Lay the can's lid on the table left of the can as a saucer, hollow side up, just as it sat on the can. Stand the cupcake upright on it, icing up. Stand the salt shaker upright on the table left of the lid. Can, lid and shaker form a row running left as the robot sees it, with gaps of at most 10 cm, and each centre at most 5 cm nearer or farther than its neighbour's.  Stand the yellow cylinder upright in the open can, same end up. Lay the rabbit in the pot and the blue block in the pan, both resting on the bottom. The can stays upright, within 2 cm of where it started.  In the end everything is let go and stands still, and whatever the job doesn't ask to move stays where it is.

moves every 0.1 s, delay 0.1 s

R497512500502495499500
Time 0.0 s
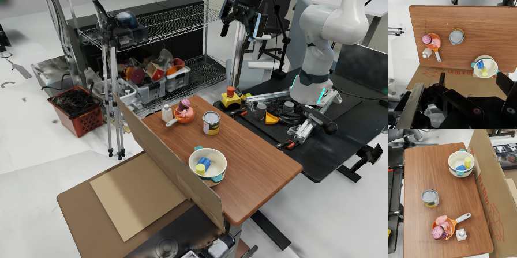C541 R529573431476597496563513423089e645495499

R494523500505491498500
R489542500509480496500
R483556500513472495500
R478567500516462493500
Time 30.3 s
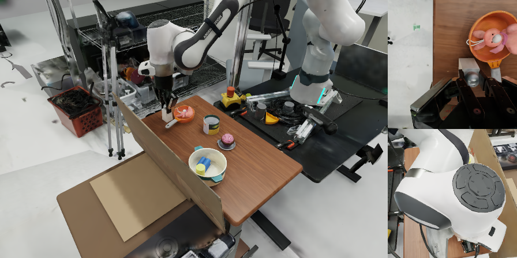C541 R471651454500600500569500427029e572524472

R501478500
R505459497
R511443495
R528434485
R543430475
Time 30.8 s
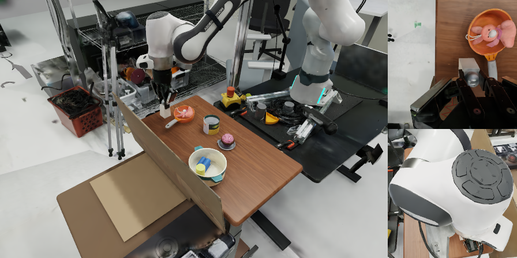C541 R470642453498600498569500427029e576521473

R562444463502501497490
R576459456503502497490
R585479454503502498490
R588492455504502498490
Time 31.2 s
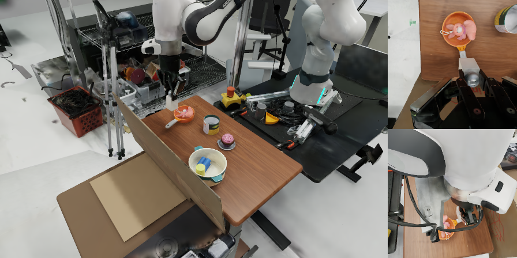C541 R481626440499600497570499428029e586511473

R586501457503502499490
R582505458503503501490
R579507458502503502490
R577507458502503502490
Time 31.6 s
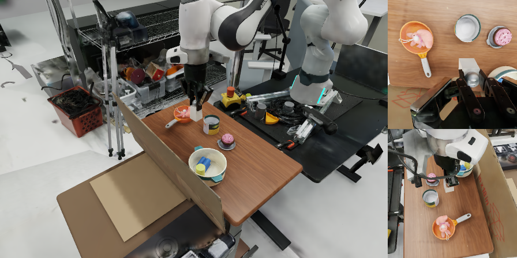C541 R504627423502600498570497428029e597505471

R576507457502502502490
R574507457502502502490
R570516459502502502490
R567524461502503503490
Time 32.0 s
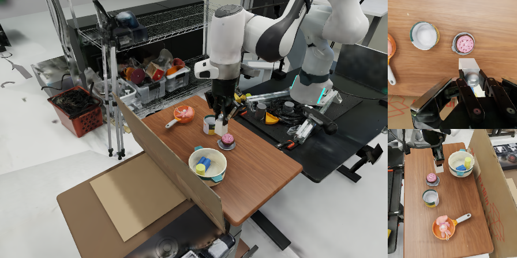C541 R523629408502600499570497429029e604502470

R553536472502503503490
R540545481501503503490
R522546492501502502490
R510544499502502502490
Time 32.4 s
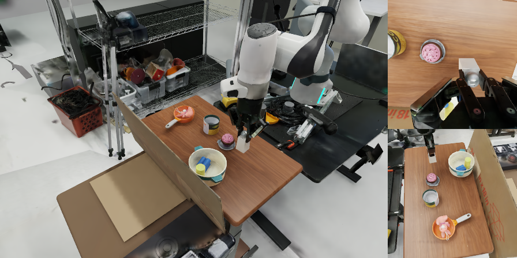C541 R543639395501600499570498428029e607503465

R502536502502502501490
R500528502501502502490
R499517501501502502490
R499509501501502502490
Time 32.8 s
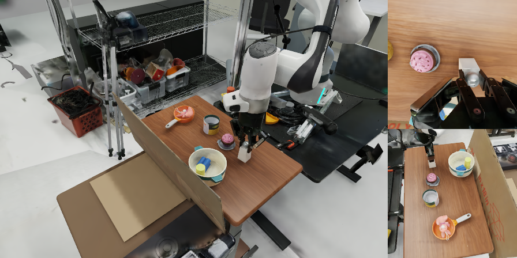C541 R544649395502600499570498428029e603506461

R499504502501502502490
R499501502501502502490
R499501502501502502490
R499501502502502502490
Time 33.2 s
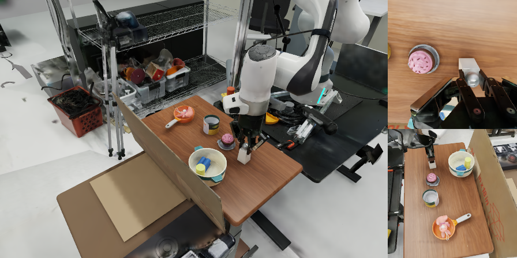C541 R544651395501600499569498428029e602507460

R500501502
R500501502
hold
hold
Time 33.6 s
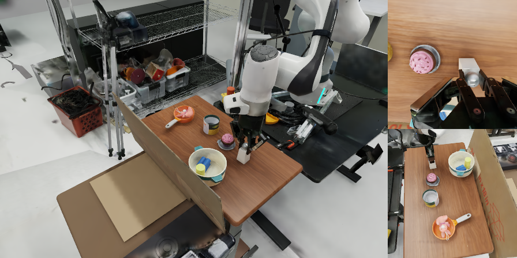C541 R544651395500600500568500427029e602507460

hold
hold
R501500501500500500519
R501500500500500500519
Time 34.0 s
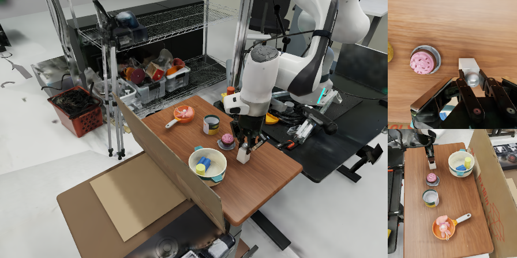C541 R544651395500600500568501427029e602507459

R500500500499500500519
R500499500499500500511
hold
hold
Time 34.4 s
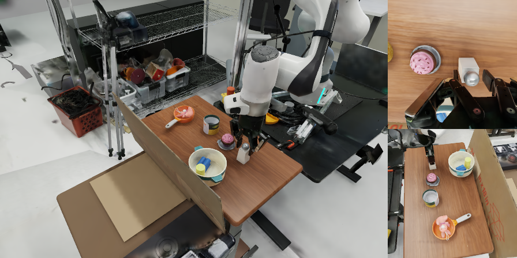C541 R544651395500600500568500427048e603507460

hold
R500487500
R500475500
R493457496
R487443494
R469445486
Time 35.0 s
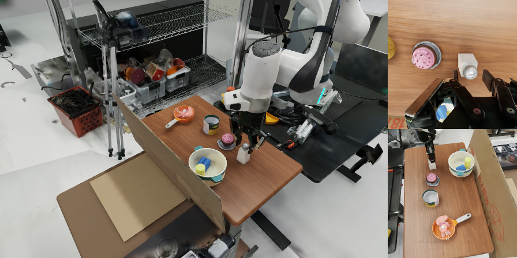C541 R543646394498600499568501427048e604505461

R452452477502500497500
R438475470502499497500
R430497464502498496500
R429517462502498496500
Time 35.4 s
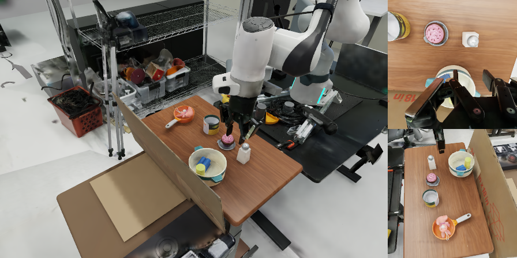C541 R530631388496600498567501426048e604505462

R431529461502498495500
R440530465502498495500
R449526469502497495500
R466516477501497496500
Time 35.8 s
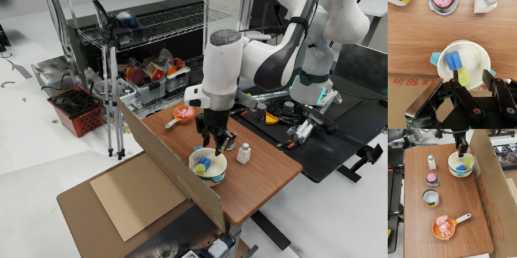C541 R512636380497600499567502426048e592516454

R480508484501498496500
R491502491501498496500
R497499495501498496500
R499498497501498496500
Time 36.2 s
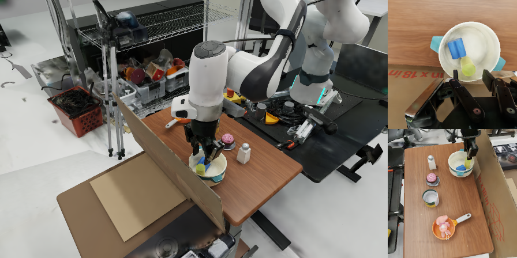C541 R505640376497600500567502426048e587523449

R500499498501498496500
R501500498500498497500
R500502498
R501502499
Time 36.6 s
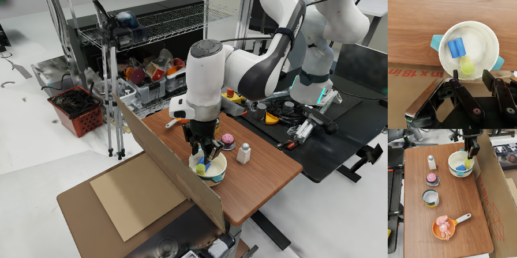C541 R505639375499600500568501427048e586524449

hold
hold
hold
hold
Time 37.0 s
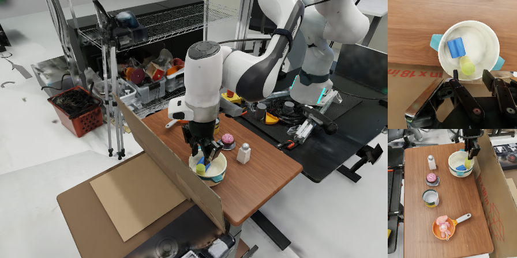C541 R505640375500600500569500427048e586525449

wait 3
R500509499
R501519498
R501526498
R499531497
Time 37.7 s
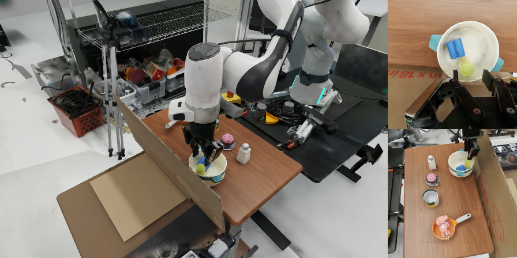C541 R506641375501600501569500428048e585525449

R497530496
R495526495
R495518495
R494510494
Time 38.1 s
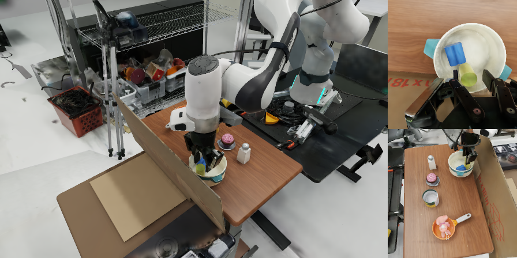C541 R507649376502600501569500428048e584528447

R494505494
R494502494
R494502495
R495503495
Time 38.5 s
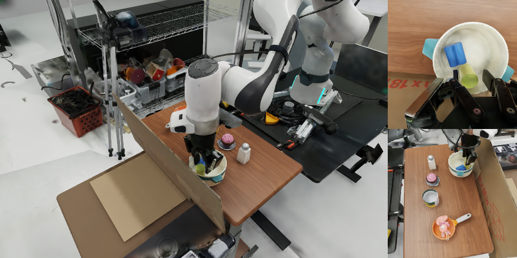C541 R507650375502600501569500428048e583529447

R496503496
R498503498
R499502499
hold
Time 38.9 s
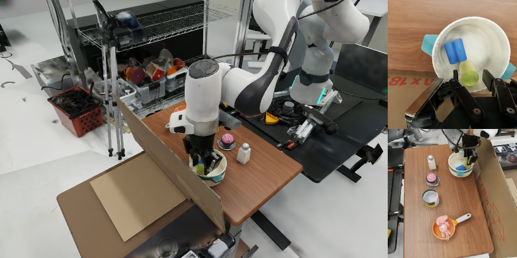C541 R506651374500600500569500428048e583530446

hold
R500499500501501500460
R500499500501501500460
R500499500501501500460
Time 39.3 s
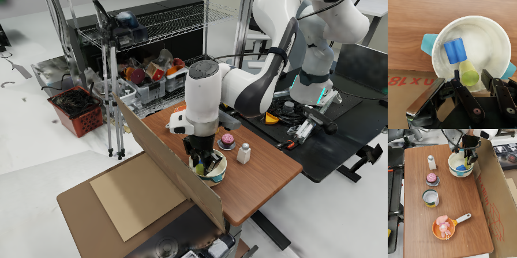C541 R505651374500600499569500428044e583530446

R500500501501500500466
R501500501501500500470
R501500501501500500470
R500500501501500500470
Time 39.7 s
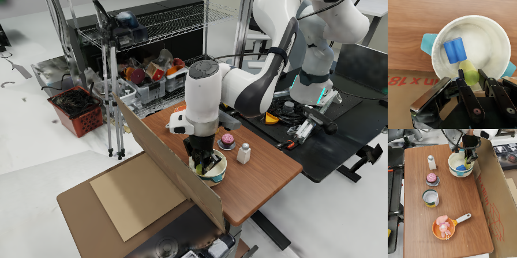C541 R505651374500600499569500427030e583530446

hold
R500500502
R500500502
R500500502
R500500502
R500500502
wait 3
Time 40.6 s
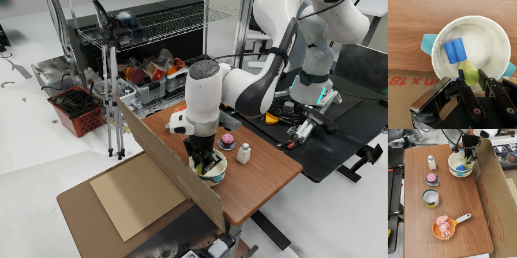C541 R505651374500600500569500427030e583530446

hold
hold
R500491500
R500481500
R500470501
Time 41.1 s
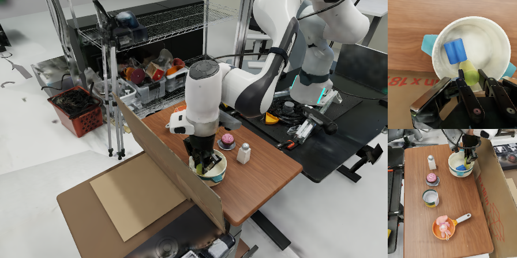C541 R505651374500600500569500427030e583529446

R501461503
R504448512500502500490
R507438520499504500490
R512435539499509500490
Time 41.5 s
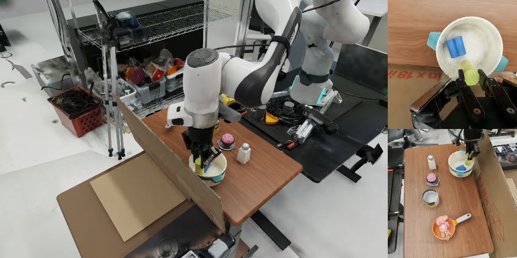C541 R504641374500600501568501427030e585526448

R518436556499514499490
R525449574499518499490
R531461585498521498490
R535476591497523498490
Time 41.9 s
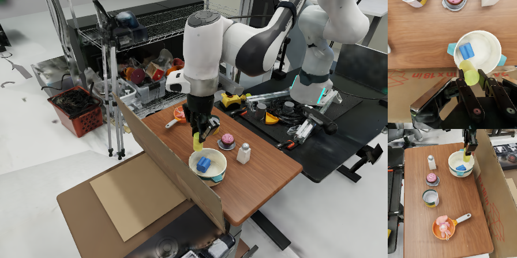C541 R504625387498600503558503418030e592515456

R538486593497524498490
R537494591496523500490
R536498588495522501490
R534515579495518502490
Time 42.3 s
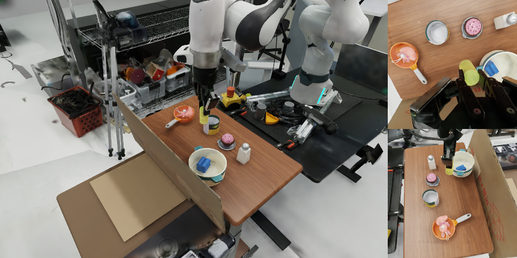C541 R510620414501600505537504407030e601504468

R531530572494514502490
R526546549495508502490
R521556530495505502490
R515552512495502502490
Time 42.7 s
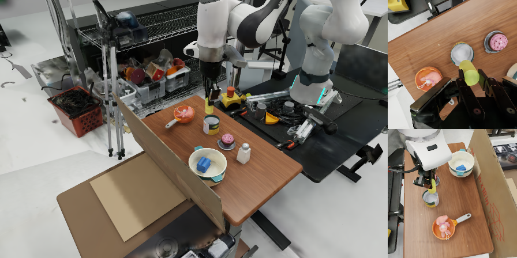C541 R516629435502600504524503403030e605500476

R509545502496500502490
R504537499496499502490
R501532497496499502490
R501527496496499502490
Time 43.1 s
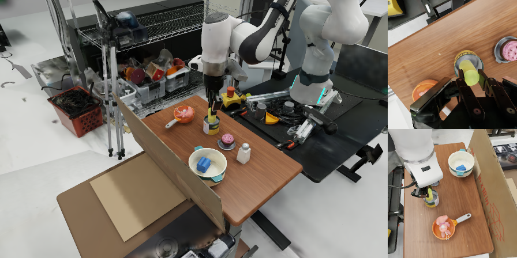C541 R518641438502600504522503403030e602502474

R501524497496499502490
R502516497496498502490
R501509497496498502490
R501504497496498502490
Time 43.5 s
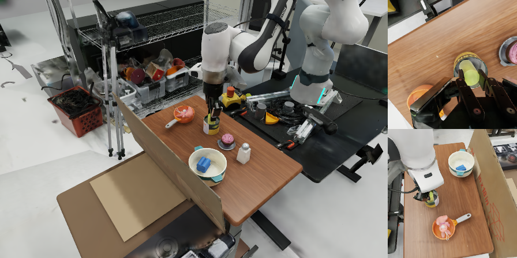C541 R518648438502600504521504402030e598505471

R501501497495498502490
R501500498495498502490
R502500498496498501490
R503500500497499501490
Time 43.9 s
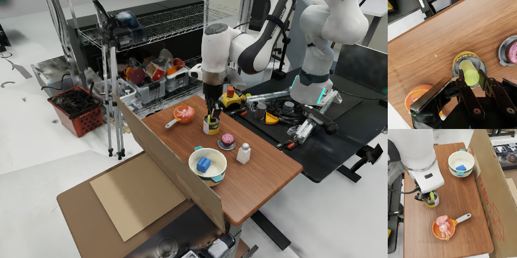C541 R518649437501600502522502403030e597505471

R503500501
R503499501
R502498501
R502497501
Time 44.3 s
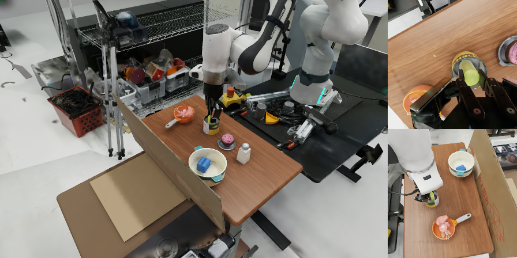C541 R518649437500600500523500403030e597505471

R502497500
R501497500
R501498500
hold
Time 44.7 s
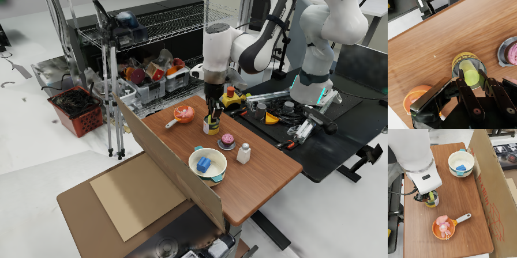C541 R519649437500600500523500403030e598505472

hold
R500500500500500500514
R500500500500500500509
R500500500500500500509
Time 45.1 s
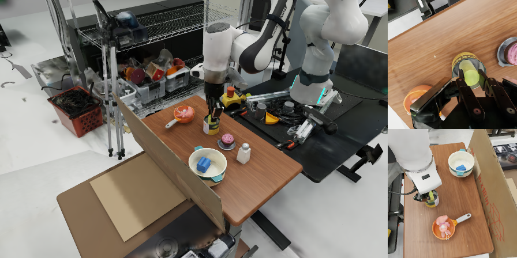C541 R519649437500600500523500403030e598504472

hold
hold
hold
R498487502500501500531
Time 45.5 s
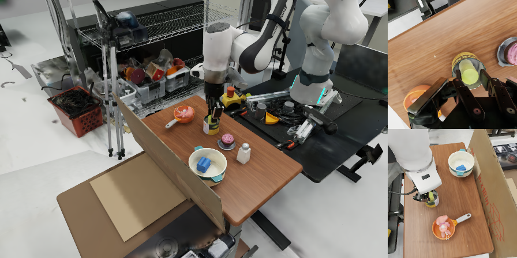C541 R519649437500600500523500403039e598504472

R495474503500502499531
R478469514499513496528
R462467526499523493518
R444480536499535490509
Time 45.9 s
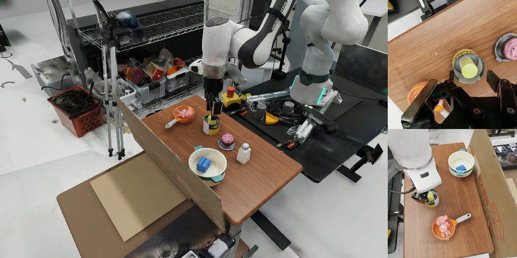C541 R516643438500600498518498402066e599503474

R433494541499541488500
R436507535500536488500
R442516527502529489500
R460518513503518492500
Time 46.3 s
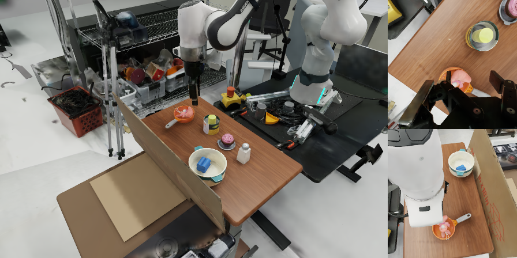C541 R501637451507599493483494402071e594505476

R475516502503511494500
R487511496502506496500
R493507495502504496500
R495504496502503497500
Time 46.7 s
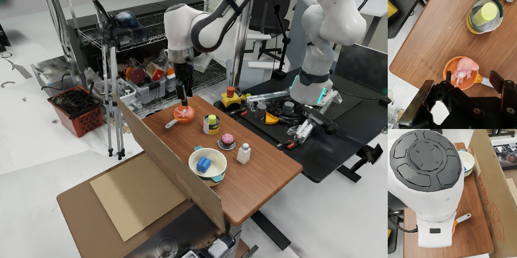C541 R494640453510599493473496404071e587510475

R496504497502503497500
R496504498502502498500
R497505499
R498504500
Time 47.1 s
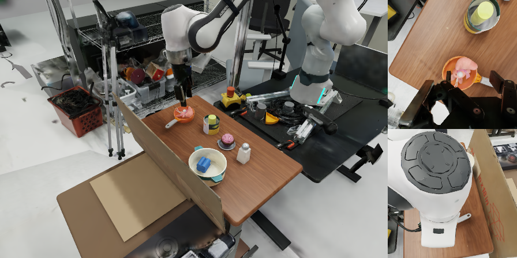C541 R493640453512599493470497405071e585512474

R499502501
R500500502
R501498503
R501498502
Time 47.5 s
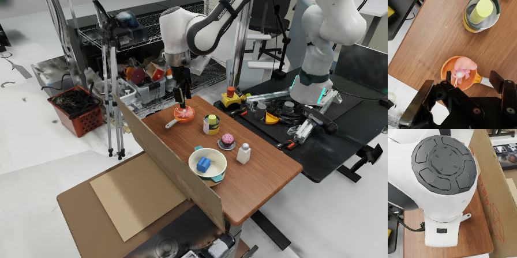C541 R493642452513599494470498405071e584513473

R501498502
R502498501
R502498501
R502498501
R502498501
R502498501
R503510499500502500500
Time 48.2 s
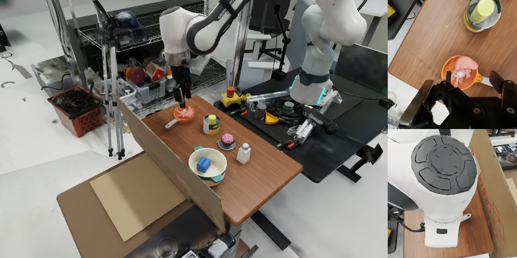C541 R493642453513599494470498405071e584513473

R504523498500505499500
R505532497500504499500
R504539496500503500500
R501538494
R499535493499502502500
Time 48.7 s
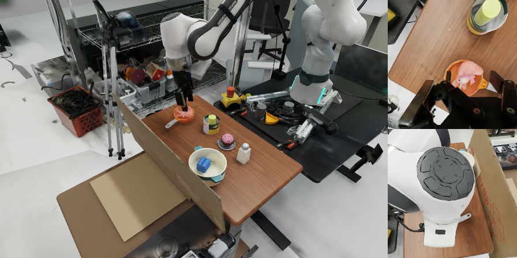C541 R495647453515599496469501405071e582514472

R498526493498502503500
R496517494498503503500
R496511494497503503500
R496508494497502503500
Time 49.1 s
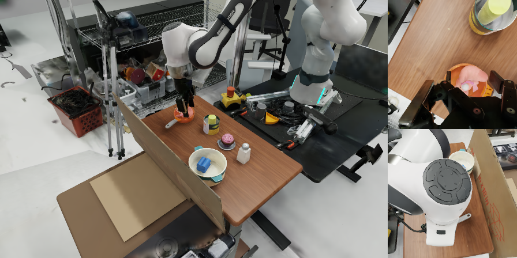C541 R496653453515599497468502405070e580517471

R496507494497502503500
R496507495498502503500
R497507496
R498506498
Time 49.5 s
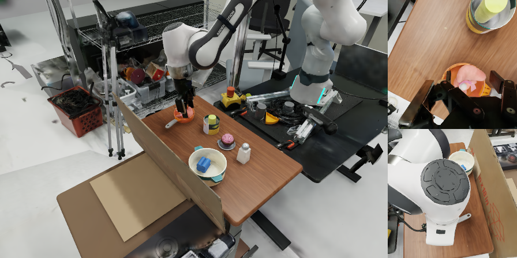C541 R495654452513599495467500406070e580517471

R499504499
hold
hold
hold
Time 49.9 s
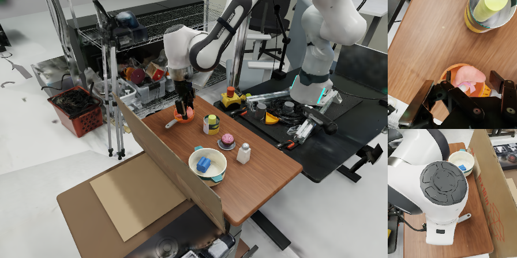C541 R495655451512599494466499406070e580518470

hold
hold
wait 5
R500498500500499500460
R500498500500499500460
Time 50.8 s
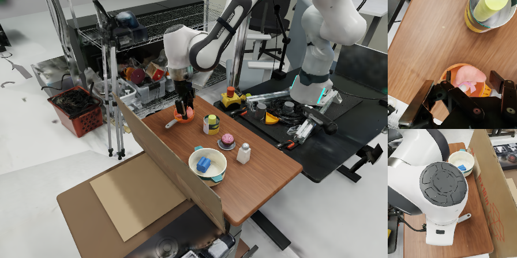C541 R495655451513599494466499406069e580518470

R500498500500500500460
R500498501500500500460
R500498501500500500460
R500499501500500500460
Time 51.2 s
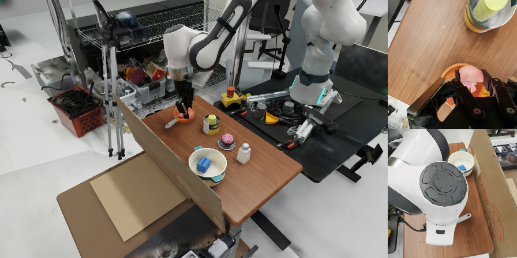C541 R495655451512599494466499406042e580518470

R500499500500499500460
R500499500500499499460
hold
R501490500
R501480499
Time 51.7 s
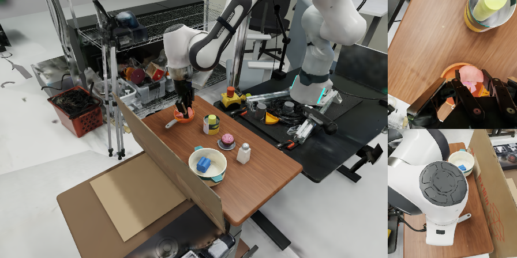C541 R494655451512599494466499406042e580517471

R504465489500505499490
R507452480500510499490
R513452459500522498490
R519457440501531498490
